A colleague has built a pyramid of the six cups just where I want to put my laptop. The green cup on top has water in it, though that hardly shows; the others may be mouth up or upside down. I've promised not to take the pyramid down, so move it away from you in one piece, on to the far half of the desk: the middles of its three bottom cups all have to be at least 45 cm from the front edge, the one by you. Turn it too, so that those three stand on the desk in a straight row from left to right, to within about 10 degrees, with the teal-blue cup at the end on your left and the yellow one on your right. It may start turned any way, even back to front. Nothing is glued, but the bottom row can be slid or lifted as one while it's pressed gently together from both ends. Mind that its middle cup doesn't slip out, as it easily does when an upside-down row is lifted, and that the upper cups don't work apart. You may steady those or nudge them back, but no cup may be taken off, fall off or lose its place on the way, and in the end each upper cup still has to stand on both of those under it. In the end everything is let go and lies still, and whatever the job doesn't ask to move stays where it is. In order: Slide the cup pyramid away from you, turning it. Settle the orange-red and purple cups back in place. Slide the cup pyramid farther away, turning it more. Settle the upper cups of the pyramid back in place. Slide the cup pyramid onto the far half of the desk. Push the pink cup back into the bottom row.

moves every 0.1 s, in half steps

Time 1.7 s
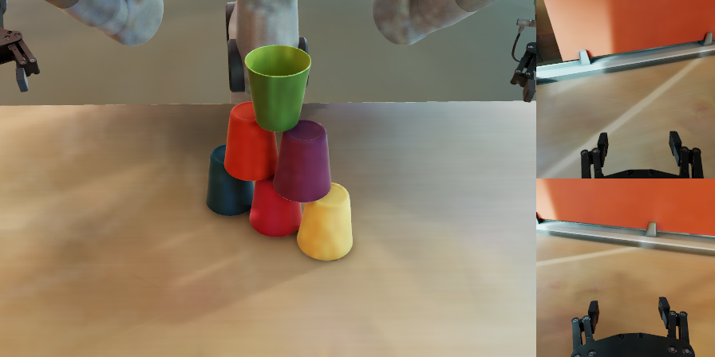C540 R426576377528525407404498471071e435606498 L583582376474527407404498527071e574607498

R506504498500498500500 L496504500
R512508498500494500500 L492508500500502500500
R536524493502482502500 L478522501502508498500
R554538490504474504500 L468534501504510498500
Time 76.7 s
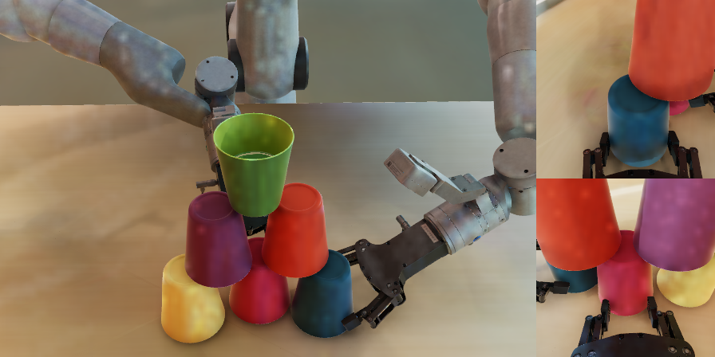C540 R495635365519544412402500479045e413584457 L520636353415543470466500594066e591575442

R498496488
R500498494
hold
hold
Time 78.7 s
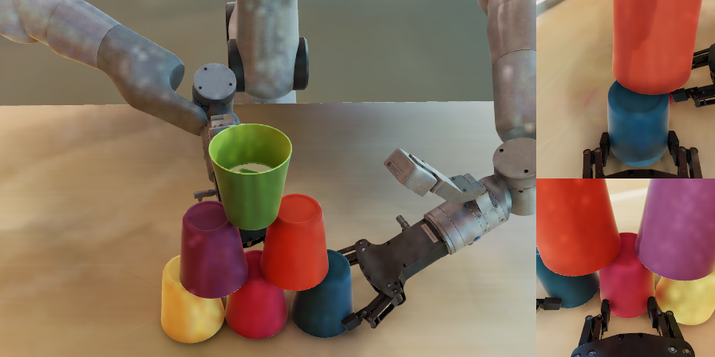C540 R495635360519544412402500479045e414584455 L520636352415543470467500594066e591575442

L500500500500500498506
hold
L502496498
L502496498
hold
R498500508 L508498502
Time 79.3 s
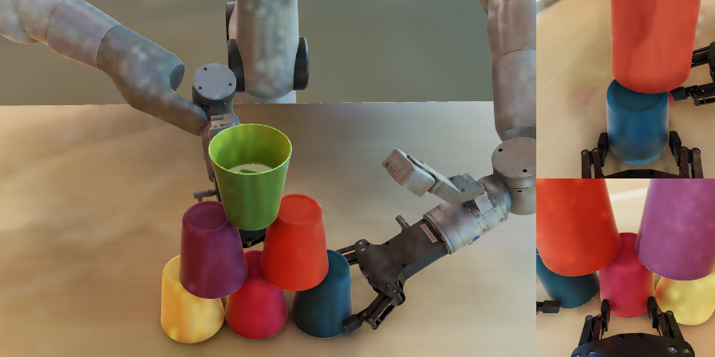C540 R495635360519544412402500479045e414584455 L520636353415544470467500594070e592575443

R496500516 L516498504
R493494536 L534492511
R492490554 L547488519
R492482560500500500526 L555480518
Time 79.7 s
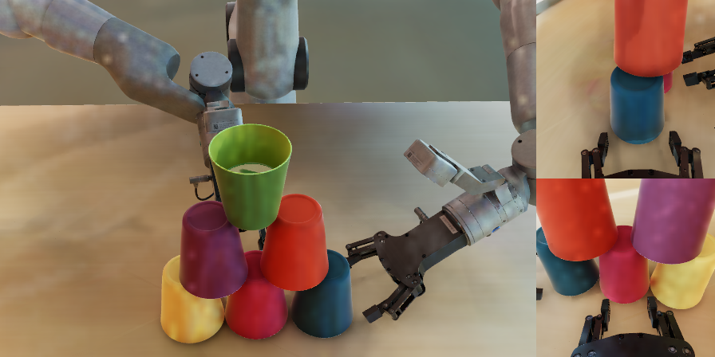C540 R493633365518544412402500480045e411583457 L526635355415544470467500594070e596574445

R494480556500500500526 L549476517
R499484536500498500518 L530482511
R497478538502498500505 L530474511
R493464546e477498529 L537460517
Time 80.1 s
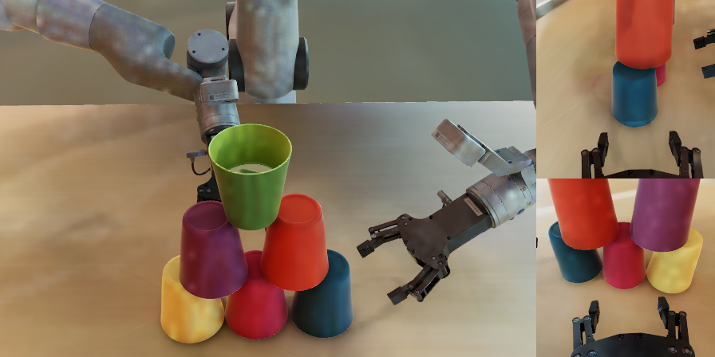C540 R492627374518544412402499480070e406582461 L535630358415544470467500594070e603571449

R495466540e481502529 L536462511
R497476526 L522472505
R498488512 L508486504
R500496506 L504494500
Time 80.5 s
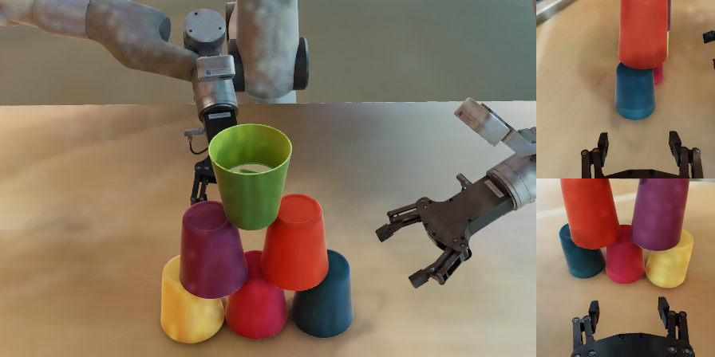C540 R491623379518544412402500480070e404582464 L539625359416544470466500594070e607569452

R500500504
hold
hold
hold
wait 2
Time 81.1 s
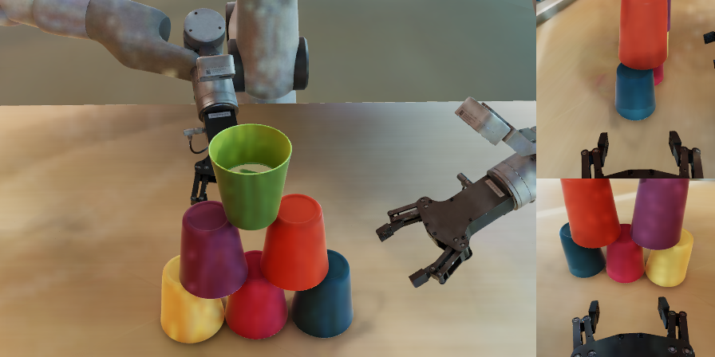C540 R491623379518544412402500480070e404582464 L539625359415544470467500594070e607568452

hold
hold
hold
hold
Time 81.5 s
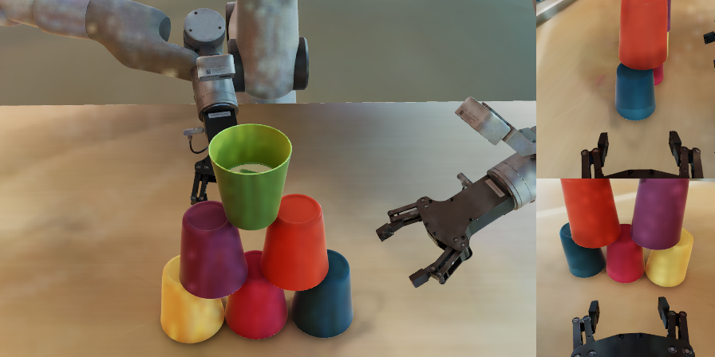C540 R491623379518544412402500480070e404582464 L539625359415544470467500594070e607568452

hold
hold
hold
hold
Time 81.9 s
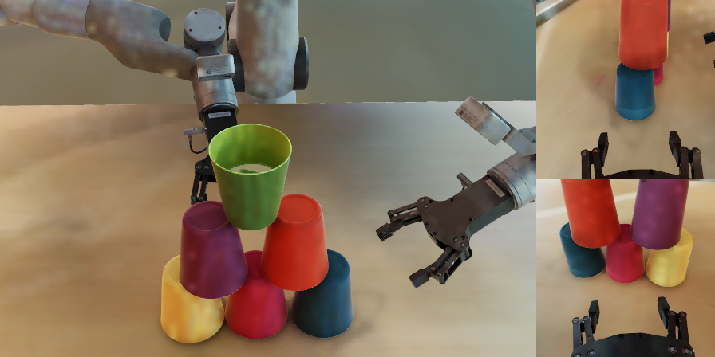C540 R491623379518544412402500480070e404582464 L539625359415544470467500594070e607568452

hold
hold
hold
hold
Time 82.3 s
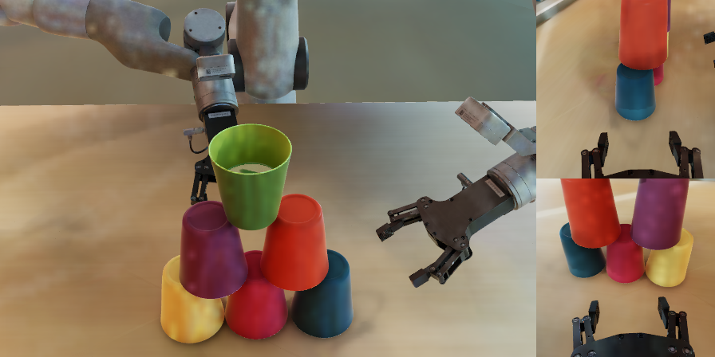C540 R491623379518544412402500480070e404582464 L539625359415544470467500594070e607568452

done
